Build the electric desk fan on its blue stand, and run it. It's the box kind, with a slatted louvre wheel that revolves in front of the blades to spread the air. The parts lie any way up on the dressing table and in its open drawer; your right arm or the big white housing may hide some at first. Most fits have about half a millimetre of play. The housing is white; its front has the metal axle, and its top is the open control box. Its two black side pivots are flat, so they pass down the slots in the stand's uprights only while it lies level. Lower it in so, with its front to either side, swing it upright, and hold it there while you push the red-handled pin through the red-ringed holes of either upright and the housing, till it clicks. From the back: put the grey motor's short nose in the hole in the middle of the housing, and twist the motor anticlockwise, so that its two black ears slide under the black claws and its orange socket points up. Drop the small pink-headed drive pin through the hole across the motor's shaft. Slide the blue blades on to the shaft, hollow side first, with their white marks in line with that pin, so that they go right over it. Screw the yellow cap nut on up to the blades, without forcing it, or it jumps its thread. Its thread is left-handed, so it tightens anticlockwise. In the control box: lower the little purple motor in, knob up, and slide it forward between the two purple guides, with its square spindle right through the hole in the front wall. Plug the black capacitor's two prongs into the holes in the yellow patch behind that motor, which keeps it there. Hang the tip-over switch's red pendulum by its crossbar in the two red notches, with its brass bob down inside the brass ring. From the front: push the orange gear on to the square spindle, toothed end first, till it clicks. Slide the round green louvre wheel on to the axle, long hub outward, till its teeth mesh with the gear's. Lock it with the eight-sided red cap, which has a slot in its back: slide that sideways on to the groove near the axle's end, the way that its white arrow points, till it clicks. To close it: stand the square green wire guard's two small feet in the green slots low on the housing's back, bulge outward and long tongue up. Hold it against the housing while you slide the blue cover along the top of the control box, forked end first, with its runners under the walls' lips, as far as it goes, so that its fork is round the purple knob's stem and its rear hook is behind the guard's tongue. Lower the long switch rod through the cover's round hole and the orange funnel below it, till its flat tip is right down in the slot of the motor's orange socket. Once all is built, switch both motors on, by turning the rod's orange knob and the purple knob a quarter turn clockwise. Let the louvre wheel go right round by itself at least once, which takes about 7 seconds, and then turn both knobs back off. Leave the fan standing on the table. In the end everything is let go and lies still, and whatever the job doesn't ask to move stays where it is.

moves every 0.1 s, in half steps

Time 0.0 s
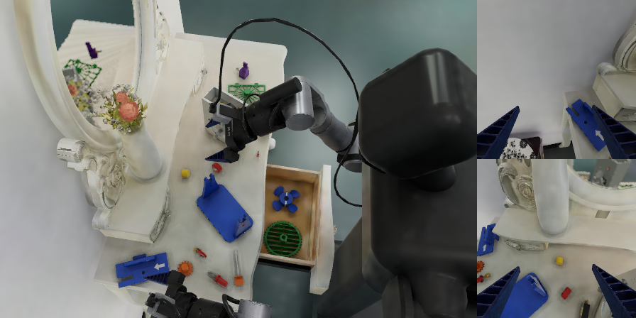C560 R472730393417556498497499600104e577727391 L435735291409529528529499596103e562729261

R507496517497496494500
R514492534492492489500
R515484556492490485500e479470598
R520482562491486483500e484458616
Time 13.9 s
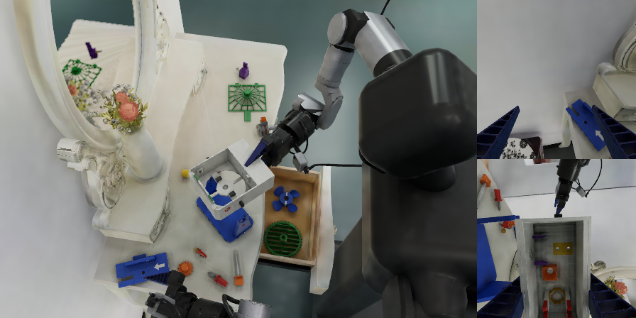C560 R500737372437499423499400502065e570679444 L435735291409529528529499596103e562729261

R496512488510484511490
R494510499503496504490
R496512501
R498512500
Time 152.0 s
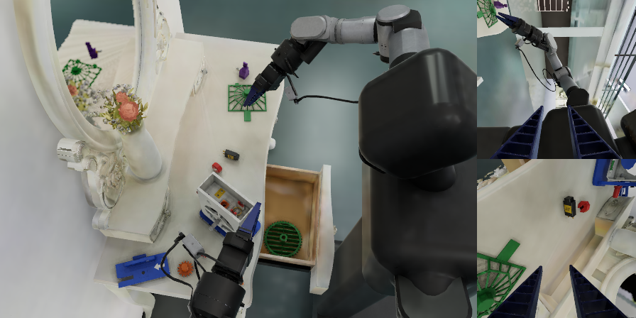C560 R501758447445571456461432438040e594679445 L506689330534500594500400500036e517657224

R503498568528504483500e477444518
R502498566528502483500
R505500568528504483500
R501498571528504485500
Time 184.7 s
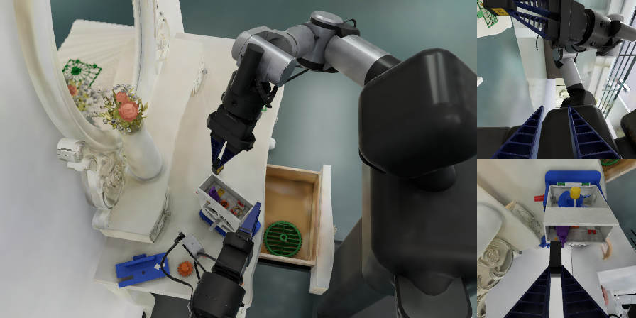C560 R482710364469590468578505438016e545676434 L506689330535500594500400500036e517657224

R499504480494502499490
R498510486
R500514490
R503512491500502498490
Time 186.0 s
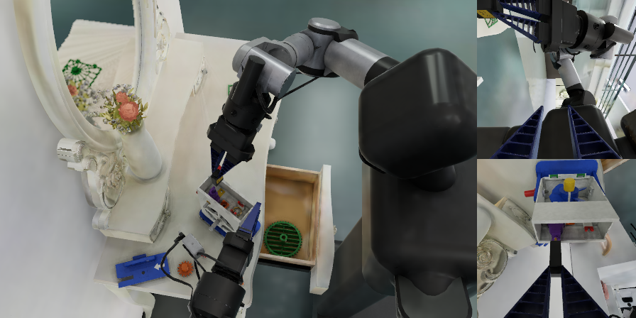C560 R482715359468588465577503437016e546680433 L506689330535500594500400500036e517657224

R505524505
R502526502
R500528500
R502530498
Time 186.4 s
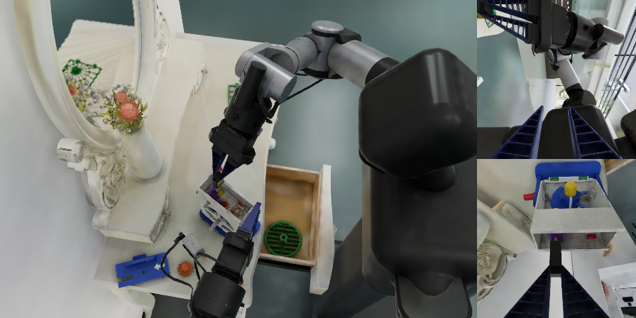C560 R482720360467587464577503436016e549683434 L506689330535500594500400500036e517657224

R502532500
R502534500
R502534500
R500534502
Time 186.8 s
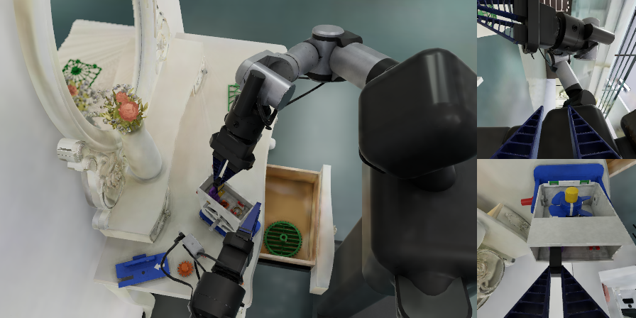C560 R482727360467587464577503437016e551686434 L506689330535500594500400500036e517657224

R500532502
R502528502
R502522500
R500518500e505518493
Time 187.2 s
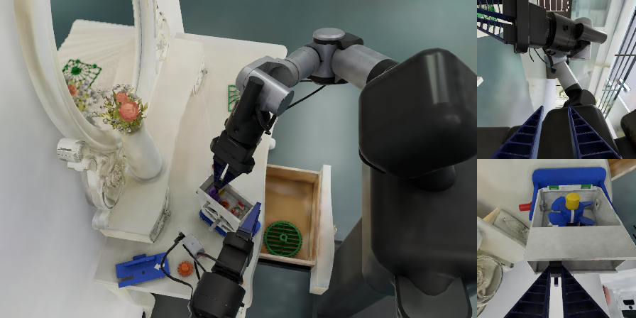C560 R482732360467587464577503437016e552689433 L506689330535500594500400500036e517657224

R500516500e505516493
R500510502
R500508502
R500512500
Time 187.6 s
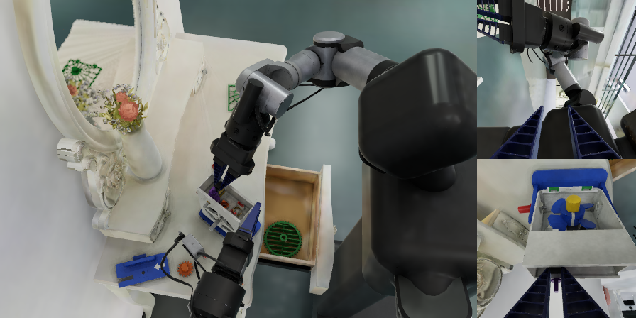C560 R482734360467587464577503437016e553691433 L506689330535500594500400500036e517657224

R500514500
R500514500
R500508500
hold
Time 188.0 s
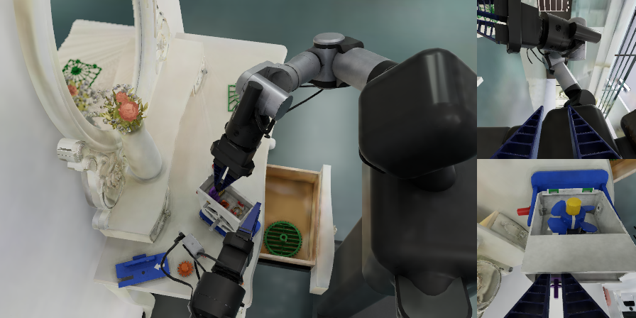C560 R482735360467587464577503437016e554692433 L506689330535500594500400500036e518657224

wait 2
R500502500500500500514 L503518504498490512493
R500502500500500500511 L503536506494480523493
R505492505500500500508 L503546504490478524500
R507480509 L496552503490478526500
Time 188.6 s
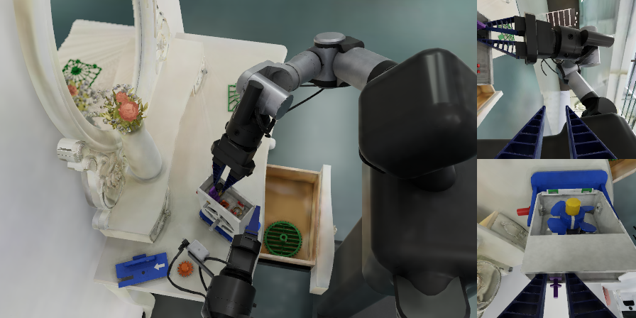C560 R483734361467587464577503437026e554691433 L505697332520510598517402507030e522655220

R510472513 L486556500488480526500
R512468512 L475556498484482525500
R510466515 L467554495480488527500
R510466515 L465554494478490530500
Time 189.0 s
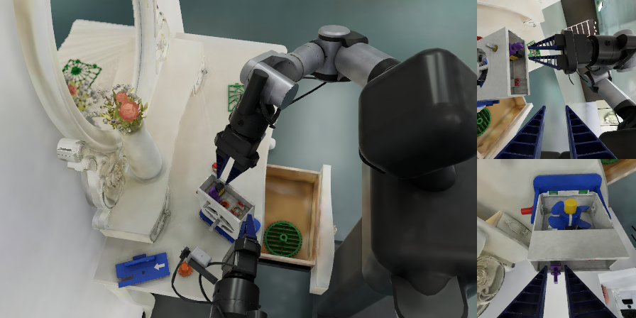C560 R485728363467587464577503437026e555688436 L498710331505525597535409522030e524655218

R510468513 L464554492478490530500
R510468511 L470556491478490528500
R507472509 L472556490478490528500
R506476509 L476556490478490526500
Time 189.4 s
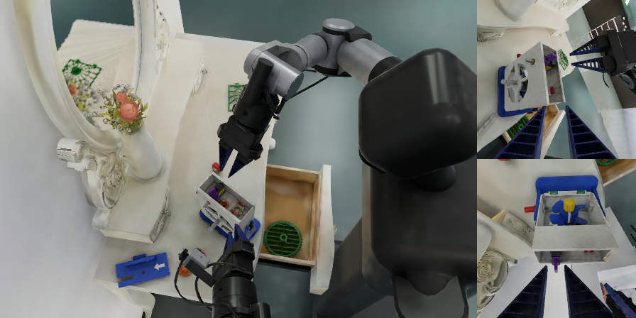C560 R487723365467587464577503437026e556684438 L491722329489541591551424540030e524655218

R507480509 L480560491475490524500
R505482507 L485562492474490524500
R505484505e500500500 L487560492473490522500
R505486505 L487562492471492519500
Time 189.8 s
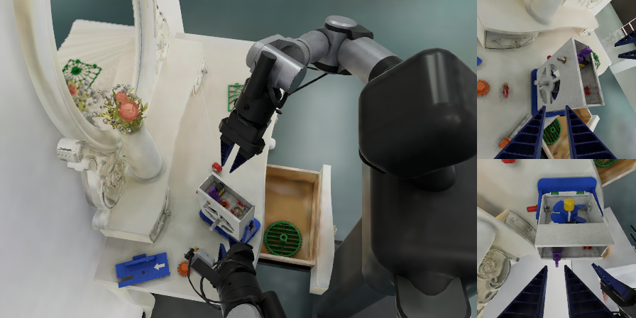C560 R488720367467587464577503437026e557683438 L486735326474555579559444558030e521655221

R504490501 L487562494468494515500
R505492503 L485560494466494514500
R503494504 L483558495463496510500
R502496502 L481556495463500508500
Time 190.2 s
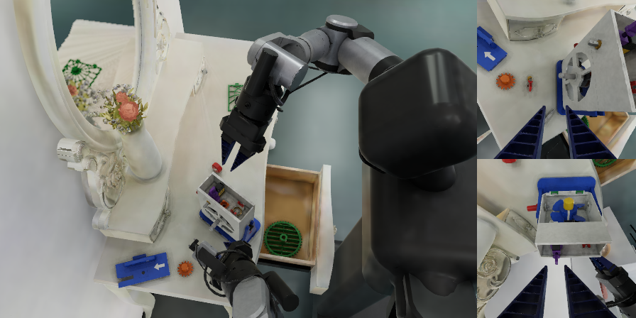C560 R488718367467587464577503437026e557683439 L483748325466571562560466572030e511652234

L473552494462502506500e460498569
L471550495462500504500e467506570
L472544502466500505500
L476538502470504505500
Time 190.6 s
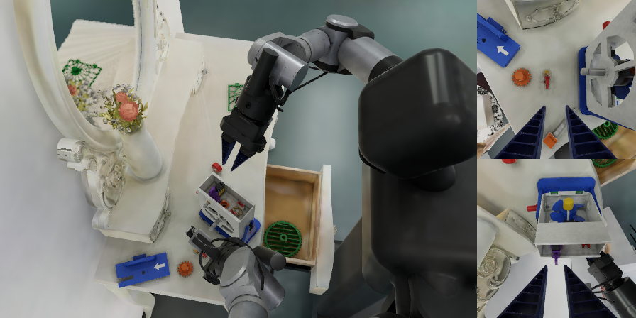C560 R489718367467587464577503437026e557683439 L479759325465584542562488578030e504652249

L479532497476502504500e485514547
L483516497488500502500e495524509
L492514503496498501500
L488516504
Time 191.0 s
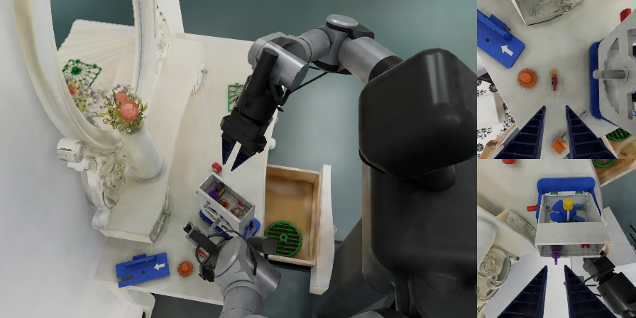C560 R489718367467587464577503437026e557683439 L476763325463586534562496578030e502655255

L493518505496500501500
L492514503e500534490
L494512503e503542479
L494512501500498500500
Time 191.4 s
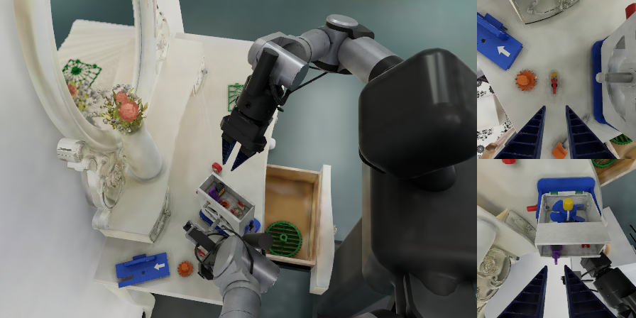C560 R489718367467587464577503437026e557683439 L475766326463587533563497578030e502660254

L494510501498500500500
L494510503
L496508501e504534487
L498506498e505532483
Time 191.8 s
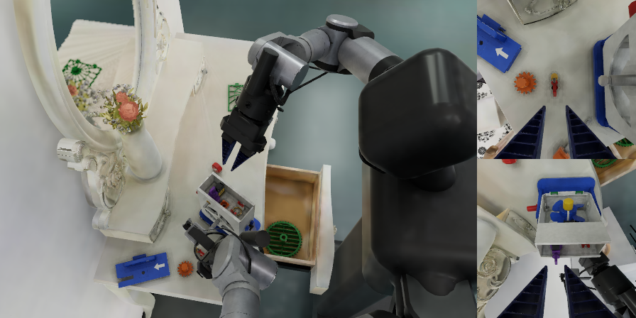C560 R489718367467587464577503437026e557683439 L474768326463587532563498577030e502664254

hold
hold
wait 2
L494514503498500500500
L489530510
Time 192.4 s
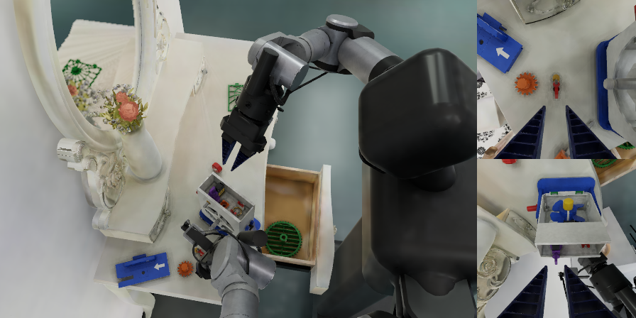C560 R489718367467587464577503437026e557683439 L473770327463587532563499578030e502667254

L495522507
L494520503498500502500e505536495
L491522507e507542495
L495524509
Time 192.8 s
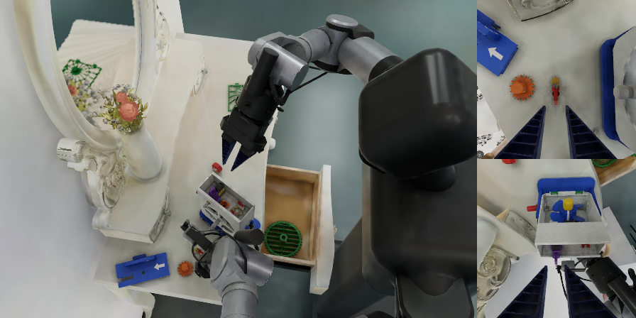C560 R489718367467587464577503437026e557683439 L471775328462587531563500578030e503673255

L495510505
L497508507
L495512507
L495514507e504522501
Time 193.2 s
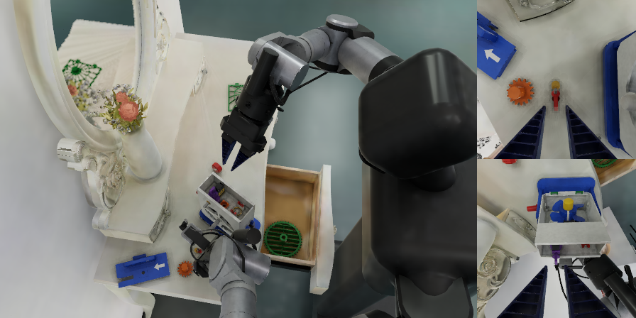C560 R489718367467587464577503437026e557683439 L470777329462587531563500578030e503675256

L495514505e506522499
L497512507
L497508505
L499504504
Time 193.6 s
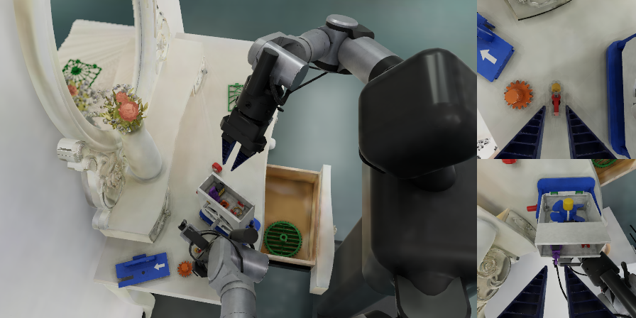C560 R489718367467587464577503437026e557683439 L469779329462587531563500578030e504678256

hold
hold
hold
hold
hold
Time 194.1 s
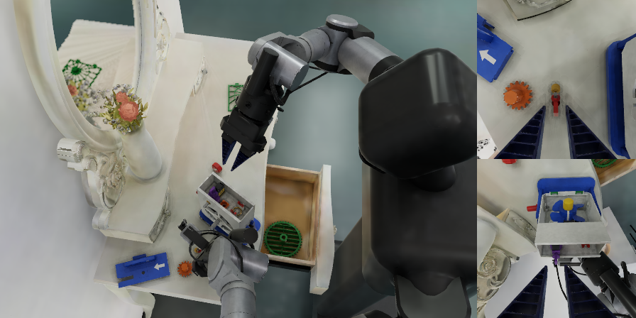C560 R489718367467587464577503437026e557683439 L469779330462587531563500578030e504678256

L500500500500500500470
L500500500500500500470
L500500500500500500485
L500500500500500500495
